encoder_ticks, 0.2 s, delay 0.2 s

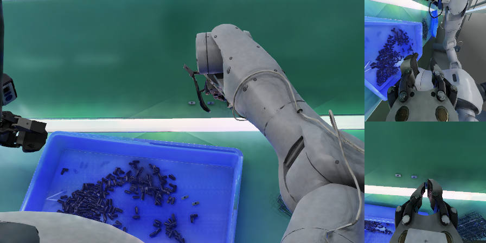R joints -21 -70 23 -55 -28 27 66, 579 -168 43, 28 3 -96, 9 -100 0, 5. L joints 59 -31 -55 -89 -46 -5 -69, 382 184 209, 5 -95 -31, 2 -31 95, 28. Camera -3 -199 858, 53 14 -84, 7 -99 -12
1806,1253,2312,1424,1732,2353,2804,5,2724,1696,1418,1036,1527,1995,1263,28

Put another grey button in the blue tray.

1770,1375,2291,1118,1716,2446,2871,0,2724,1696,1418,1036,1527,1995,1263,28
